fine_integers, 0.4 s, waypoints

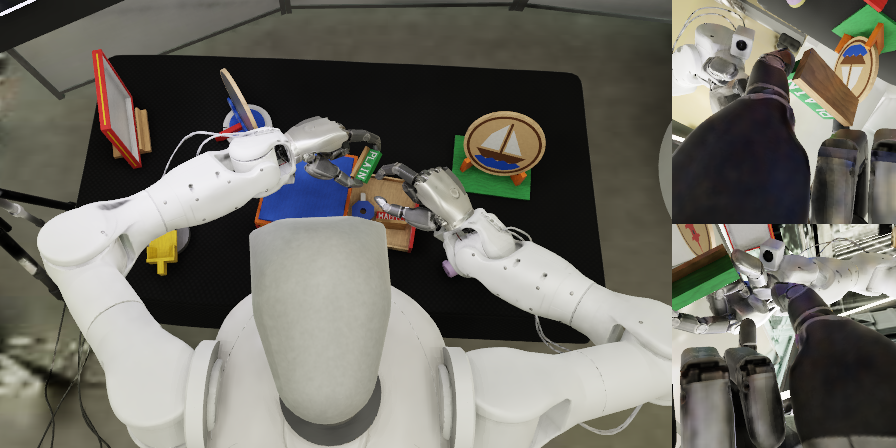R 382 -80 235, 27 88 -39, -85 2 -53, 31, tips -43 -76 199, -41 -115 199, -22 -79 98, -2 -81 91, 17 -86 81. L 441 -49 200, -18 -70 -69, 90 -41 18, 64, tips -50 62 198, -51 139 198, -24 80 97, -4 80 92, 15 86 82. Camera -12 -11 1218, 31 1 -95, 3 -100 0
38206,-7987,23537,-16217,11685,4273,3052,-4329,-7627,19889,-4058,-11462,19890,-2228,-7936,9753,-213,-8061,9078,1682,-8639,8148,44070,-4912,20013,21228,12547,-7486,6358,-5023,6186,19792,-5077,13881,19838,-2420,7986,9724,-430,8004,9229,1488,8595,8205

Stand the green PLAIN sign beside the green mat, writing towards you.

43230,-16429,24943,-11532,16383,7274,3332,-4306,-7671,19875,-4039,-11403,19873,-2228,-7936,9753,-219,-8072,9067,1681,-8639,8148,50820,-10930,21093,18593,11403,-2843,2034,-5025,6180,19792,-5078,13883,19838,-2419,7984,9726,-431,8005,9229,1488,8595,8204
